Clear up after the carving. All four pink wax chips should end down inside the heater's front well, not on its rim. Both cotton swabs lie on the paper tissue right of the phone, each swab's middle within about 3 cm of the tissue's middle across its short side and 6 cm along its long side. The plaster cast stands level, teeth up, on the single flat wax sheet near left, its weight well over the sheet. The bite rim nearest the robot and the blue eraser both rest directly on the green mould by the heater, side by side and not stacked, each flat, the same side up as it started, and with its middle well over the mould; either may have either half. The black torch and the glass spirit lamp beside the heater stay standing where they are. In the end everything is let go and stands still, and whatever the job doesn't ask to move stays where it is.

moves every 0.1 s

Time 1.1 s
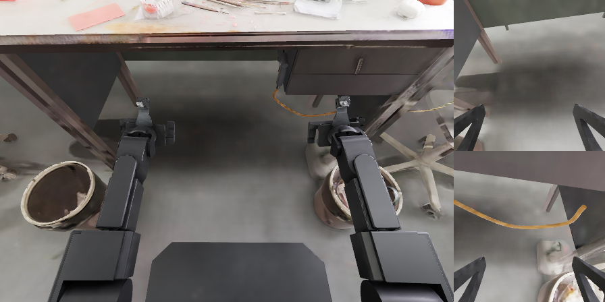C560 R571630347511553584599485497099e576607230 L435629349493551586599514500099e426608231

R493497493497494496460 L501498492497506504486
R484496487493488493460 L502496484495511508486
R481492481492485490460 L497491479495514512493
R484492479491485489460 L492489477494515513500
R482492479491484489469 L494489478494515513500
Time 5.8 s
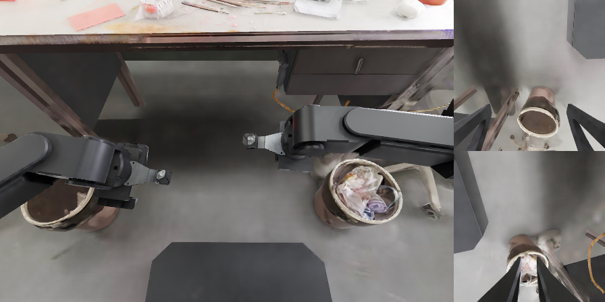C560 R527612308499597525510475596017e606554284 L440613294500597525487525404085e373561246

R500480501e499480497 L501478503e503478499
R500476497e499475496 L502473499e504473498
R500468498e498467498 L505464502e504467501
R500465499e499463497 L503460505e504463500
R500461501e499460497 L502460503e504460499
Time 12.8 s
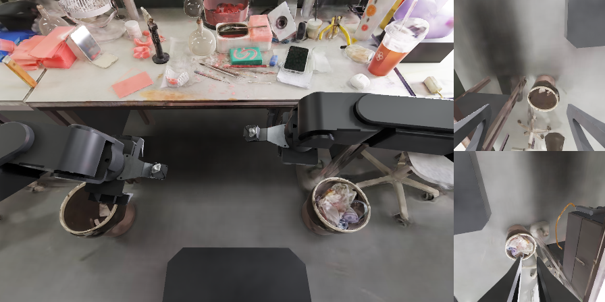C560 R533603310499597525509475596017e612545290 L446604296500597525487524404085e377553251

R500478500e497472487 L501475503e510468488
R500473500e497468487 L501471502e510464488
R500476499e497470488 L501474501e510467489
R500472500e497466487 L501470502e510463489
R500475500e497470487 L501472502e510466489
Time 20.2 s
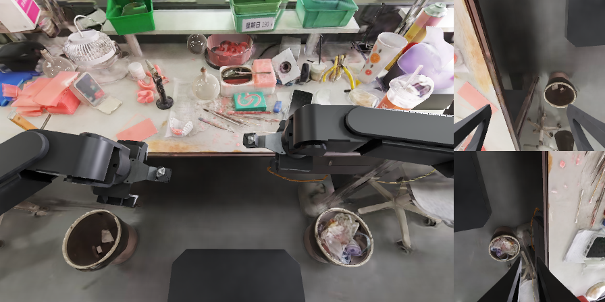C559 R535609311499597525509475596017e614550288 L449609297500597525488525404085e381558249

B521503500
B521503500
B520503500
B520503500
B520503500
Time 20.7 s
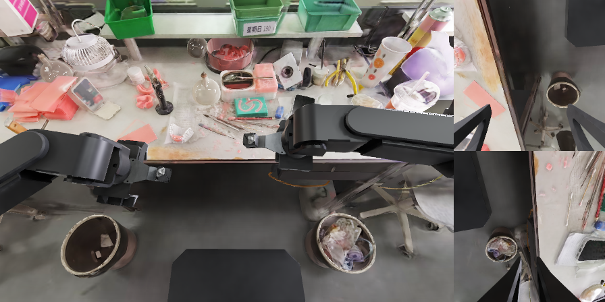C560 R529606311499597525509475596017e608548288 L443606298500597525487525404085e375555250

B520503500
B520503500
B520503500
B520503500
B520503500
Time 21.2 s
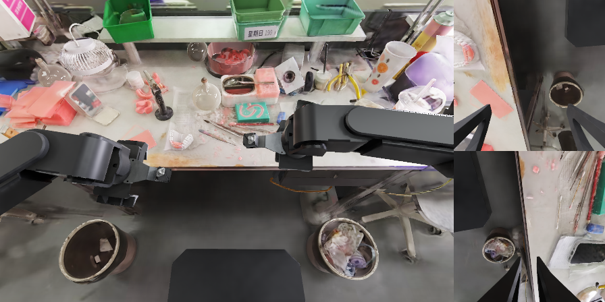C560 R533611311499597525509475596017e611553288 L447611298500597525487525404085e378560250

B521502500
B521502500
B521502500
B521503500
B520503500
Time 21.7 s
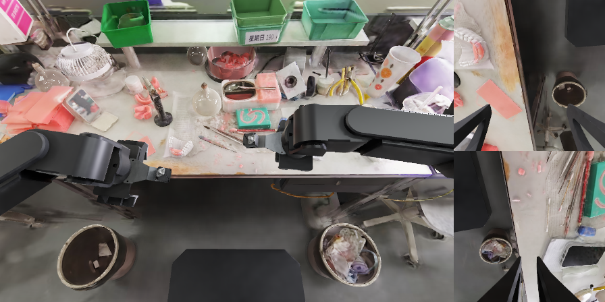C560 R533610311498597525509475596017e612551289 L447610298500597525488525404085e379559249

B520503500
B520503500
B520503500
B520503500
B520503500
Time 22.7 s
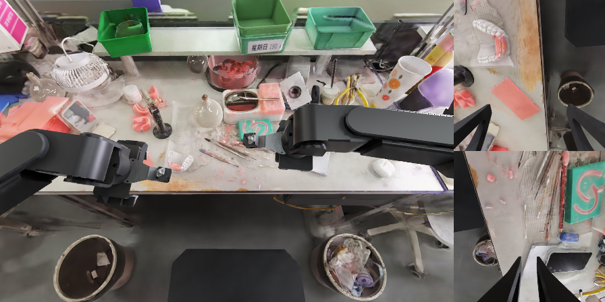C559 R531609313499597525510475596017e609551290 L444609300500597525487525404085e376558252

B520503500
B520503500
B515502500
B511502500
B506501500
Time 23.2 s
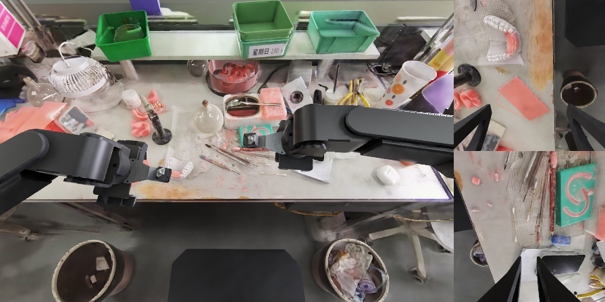C559 R533612311499597525509475596017e612554288 L447612298500597525487525404085e379561249

hold
hold
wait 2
R500494500
R500488500
R499492499496499500500e498481511
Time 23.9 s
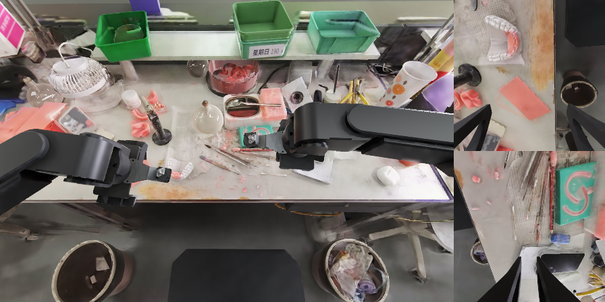C559 R533611310499597524509477597017e612553288 L447612297500597525487525404085e379561249

R498498499494499500500e495478514
R500510500493500498500
R498521497490501499500
R497532496488500499500e486501510
R492537494488499500500e482503512
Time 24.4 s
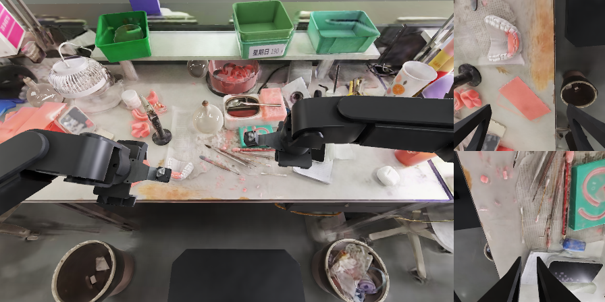C559 R534618309499600509510492599017e610548292 L447612297500597525487525404085e379561249

R495528497492499498500
R496520502495500499500
R494518500496500500500
R494518498497500500500e488502507
R493518493496499501500e488502507
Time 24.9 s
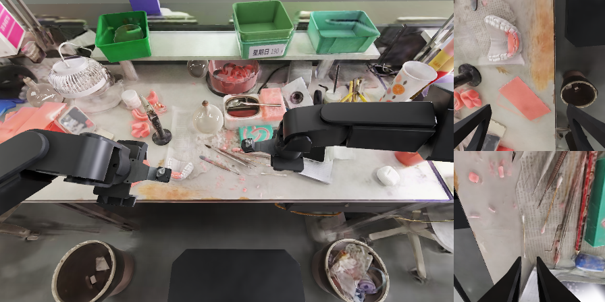C559 R534627309500600502510498599017e606549295 L447612297500597525487525404085e379561249

R495514493497498499500
R494508500
R493507500
R494508499
R495510498
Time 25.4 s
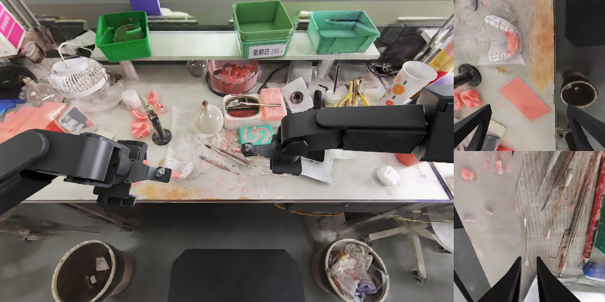C559 R534631310500600501510499599017e604550295 L447612297500597525487525404085e379561249

R494510497
R493508495
R493507493
R493506493
R494506493e494501503
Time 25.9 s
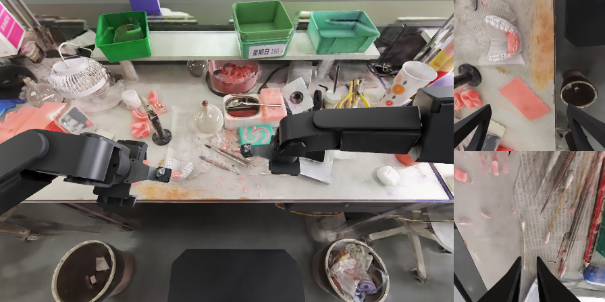C559 R533632309500600501509499600017e603550296 L447612297500597525487525404085e379561249

R495504495
hold
R498498502
R499498502
R499498501
hold
R499498501
R499498501
hold
R500498501
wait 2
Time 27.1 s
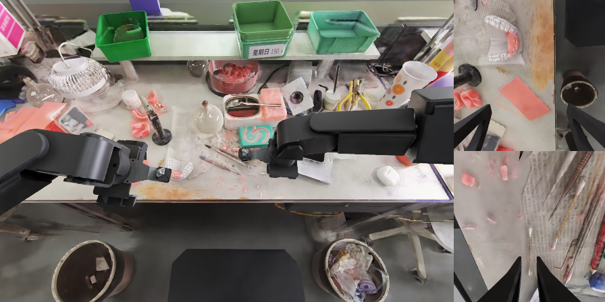C559 R532633308500600500508500600017e602551296 L447612297500597525487525404085e379561249

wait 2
R500501500500501501500
R500504501
R502508500
R502511500
R502512498
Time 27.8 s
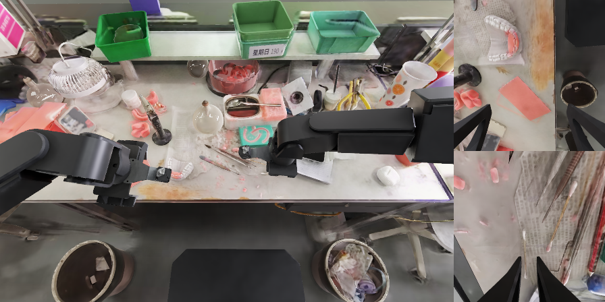C559 R532634310499600501510499599017e602551297 L447612297500597525487525404085e379561249

R501513496
R502512495
R502512494
R502511494
R502510494
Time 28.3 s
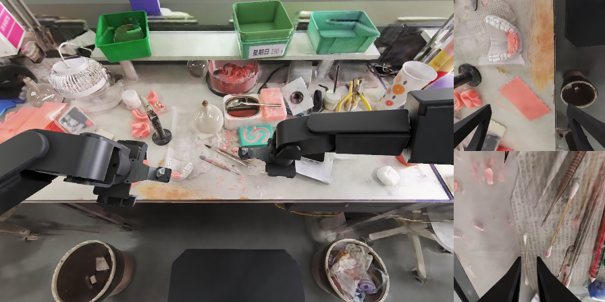C559 R532636310498600501510499599017e601551297 L447612297500597525487525404085e379561249

R502510494499500499495
R502509494499500499495
R502509494499500499493
R503509495499500499495
R503509496499501499495
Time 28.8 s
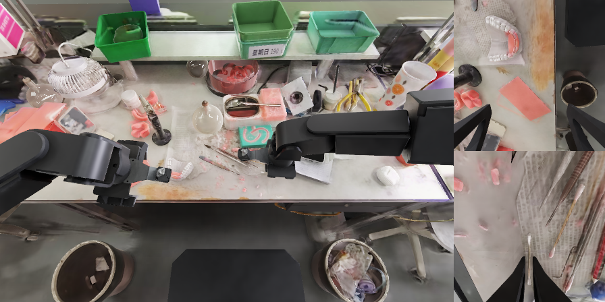C559 R532636310498600501509499600007e601552297 L447612297500597525487525404085e379561249

R503509497499501498495
R503509497499501498495
R504509498
R504509498
R504509498
R504509498499501499506
R504507498
R504505498
R504504498
R500500500500500500500
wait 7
R501491500
R502482500
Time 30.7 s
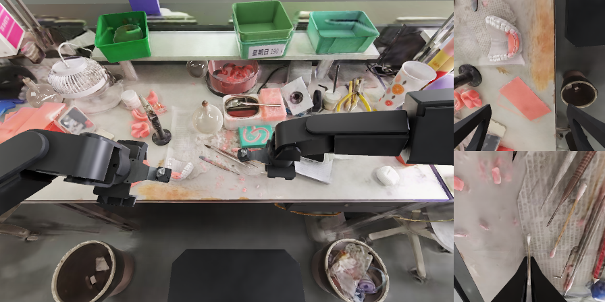C559 R532636309500600500509500600003e601551297 L447612297500597525487525404085e379561249

R508475503
R513469511501500503500
R528475519502502504500
R536484521502503504500
R532490517501503502500
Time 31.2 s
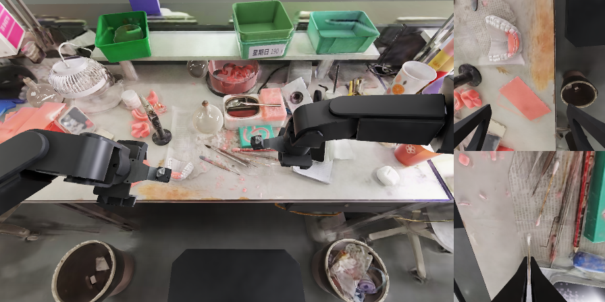C559 R539628313495600500508501600003e609544294 L447612297500597525487525404085e379561249

R531493520501503502500
R532494522501503504500
R541495526502504503500
R534495521502504501500
R532495521503504501500
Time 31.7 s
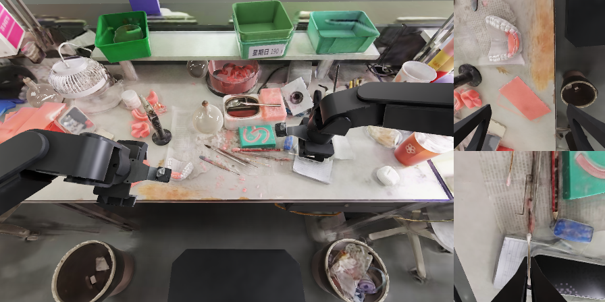C559 R551627320488599499510502600003e616540290 L447612297500597525487525404085e379561249

R531495522502502503500e515494488
R543495526502504502500
R535497521503505501500
R534499516502504501500
R533498517501502503500
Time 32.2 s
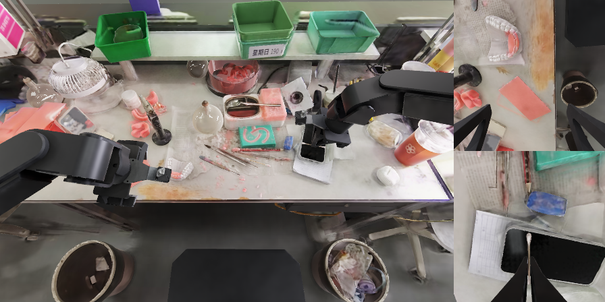C559 R561627327481598501510501599003e620538287 L447612297500597525487525404085e379561249

R544498523501503501500
R536495521502504500500
R532494521503504500500
R529495517502502501500
R532496518502503500500
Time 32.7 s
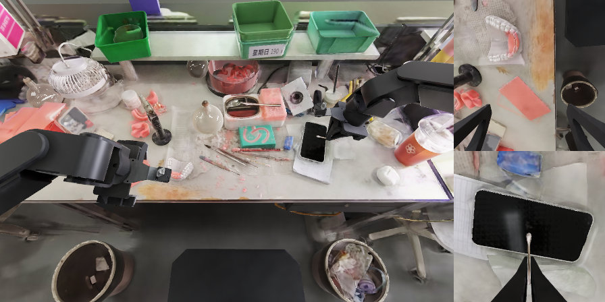C559 R575628335478597501512502599003e621536286 L447612297500597525487525404085e379561249

R525494515502503500500
R519497512502503501500
R516499510
R517500509
R513500507501501501500
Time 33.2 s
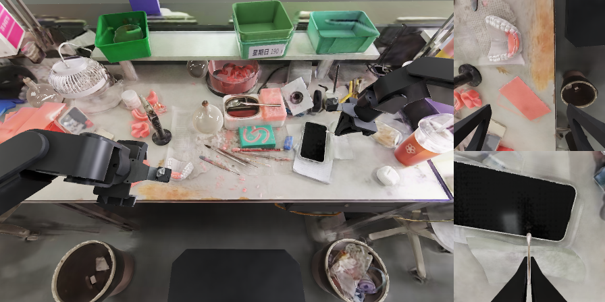C559 R582629339476597503515501599003e621536286 L447612297500597525487525404085e379561249

R508499505
R505501503
R501504501
R500506501
R499508499
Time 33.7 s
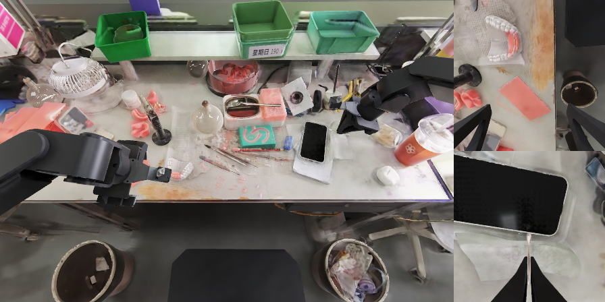C559 R584630341475597504516499599003e620536286 L447612297500597525487525404085e379561249

R499507497
R500505497499499499514
R500502498499499499509
R499502498500499500505e501505498
R499501498e502505497
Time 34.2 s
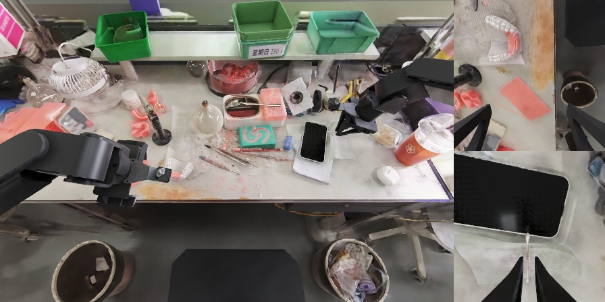C559 R584631341475597505515499599013e620537287 L447612297500597525487525404085e379561249

R499502497
R501501497
R501500498
hold
R502500499
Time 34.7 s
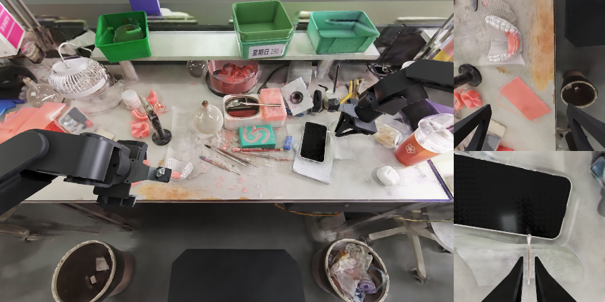C559 R584632341475597504515500599013e620538286 L447612297500597525487525404085e379561249

hold
hold
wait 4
R500492500
R500484500
R498480501500498501500
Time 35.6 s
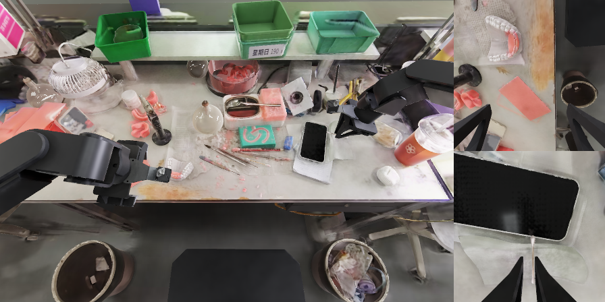C559 R583631339476597502514501599013e621538286 L447612297500597525487525404085e379561249

R498480504501496501500
R494482506502490500526
R490486504502483500526
R482488504502481501516
R473488504502481501500
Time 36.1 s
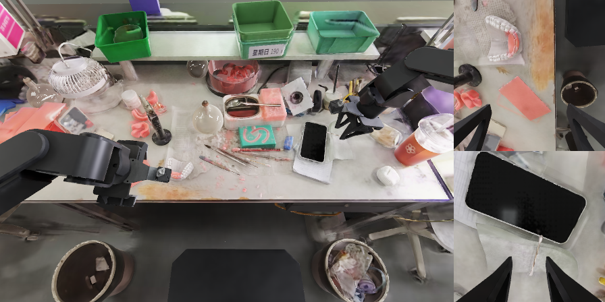C559 R581626337476597497490501600038e619535288 L447612297500597525487525404085e379561249

R467490501501480501500
R467492500501481501500
R470493500501481501500
R472493500501480501500
R473493500501480500500
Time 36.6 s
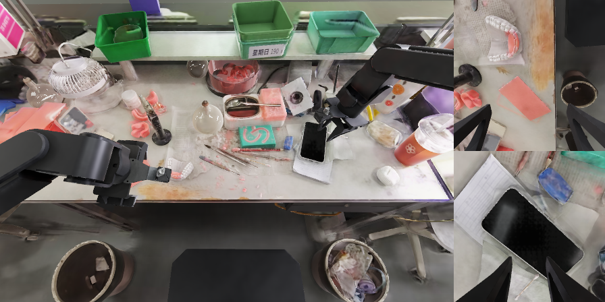C559 R569625335477597489458501591039e613534294 L447612297500597525487525404085e379561249

R474493500501480500500
R473493500501480501500
R475493500501480500500
R475493499501480500500
R474493500502480500500
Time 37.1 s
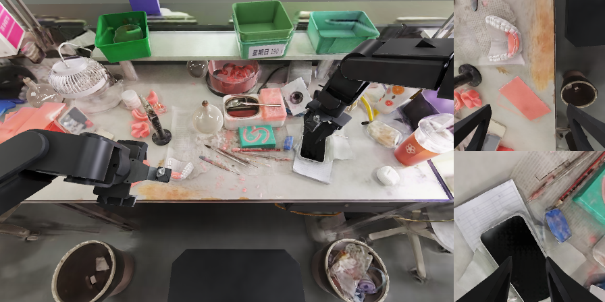C559 R559625333482597481430501571039e604531301 L447612297500597525487525404085e379561249

R473494499501480500500
R473495498501481500500
R480495500501488500500
R484496500501487500500
R487497502502485500500
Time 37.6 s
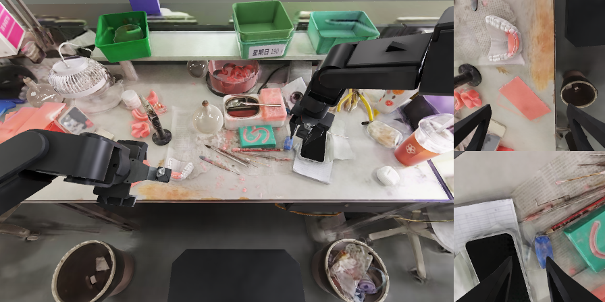C559 R550626330487596477414500550039e596528305 L447612297500597525487525404085e379561249

R486496502501488499500
R487497502501488500500
R490499503502488500500e489498505
R494499503501491499500e492500503
R492501502500495500500
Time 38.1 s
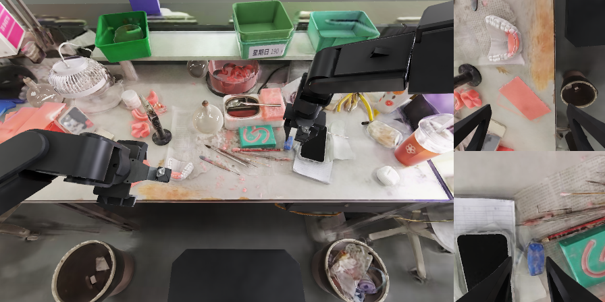C559 R547626330492597476406501534039e591527308 L447612297500597525487525404085e379561249

R493504502
R495507500
R498508501
R498505502
R498502503e499505500
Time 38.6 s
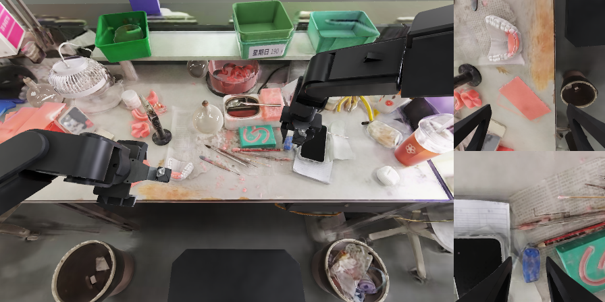C559 R546628330492597476405500532039e589529308 L447612297500597525487525404085e379561249

R498500503e500503500
R496501500
hold
hold
hold
hold
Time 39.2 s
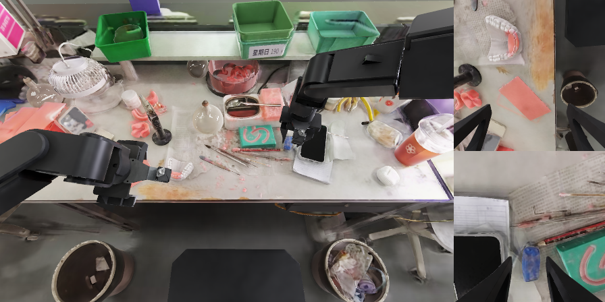C559 R545629330492597476405500532039e590530308 L447612297500597525487525404085e379561249

hold
hold
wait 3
R500503500
R500506500
R500510499
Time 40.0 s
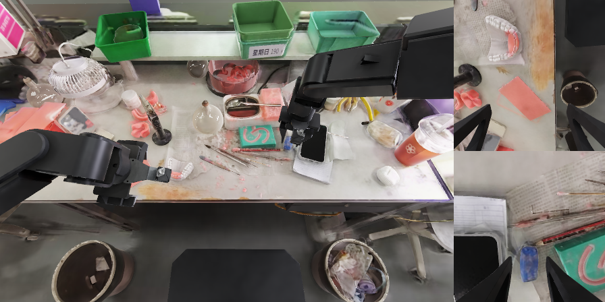C559 R545630331492597476405500533039e589531308 L447612297500597525487525404085e379561249

R500511498
R501510499
R501508500
R502509500
R502507500
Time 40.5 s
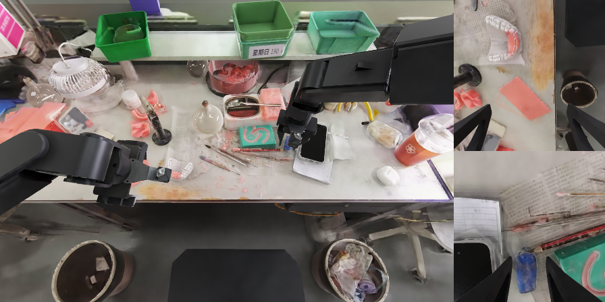C559 R544633330491596476406499533039e588533308 L447612297500597525487525404085e379561249

R503507499
R503506500e502508498
R503506500501499499495e503507498
R500504498500501501495
R502500500500501500492
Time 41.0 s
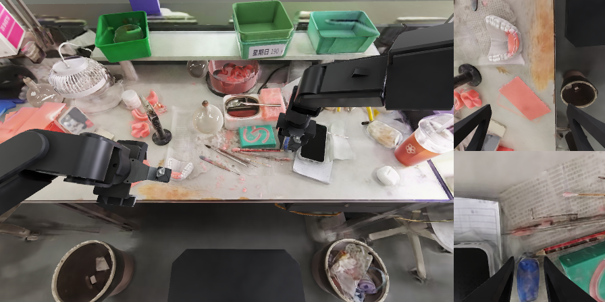C559 R544635330491597476405500532033e588535308 L447612297500597525487525404085e379561249

R502500501500500500492
R503500501500500500492
R504500501501500499492
R503500500500500500492
R502500499500500500492
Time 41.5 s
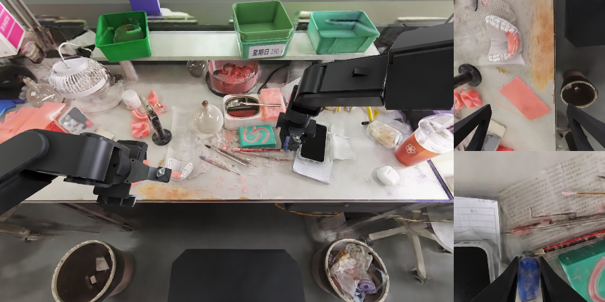C559 R544635330491597476405500533024e588535308 L447612297500597525487525404085e379561249

R502500500500500500495
R501500500500500500506
R502501500
hold
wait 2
R501491500
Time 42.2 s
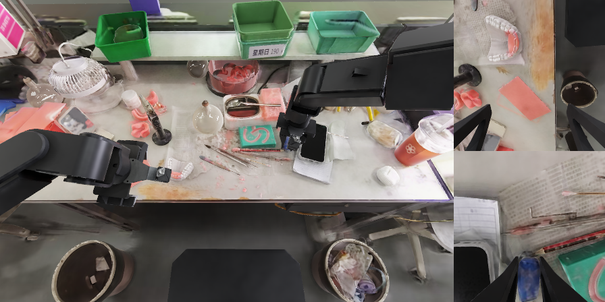C559 R544635330492597476405500533024e588535308 L447612297500597525487525404085e379561249

R501481500
R497475504
R492470511
R490476512502505501500
R490484508501510501500
